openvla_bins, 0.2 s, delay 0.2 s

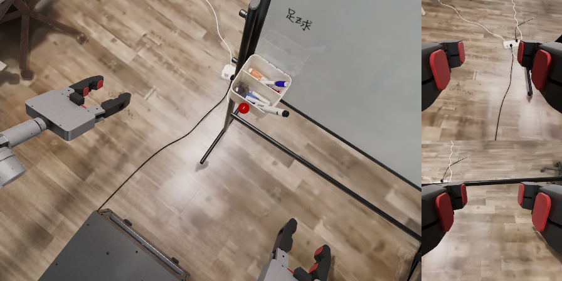R 308 314 904, 46 -42 78, 77 62 -13, 106. L -367 -189 1053, 43 -47 77, 82 56 -12, 106. Base. Camera 1651, 0 -18 -98

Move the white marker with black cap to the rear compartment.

128 128 128 128 128 128 255 128 128 128 128 128 128 255 136 130 128
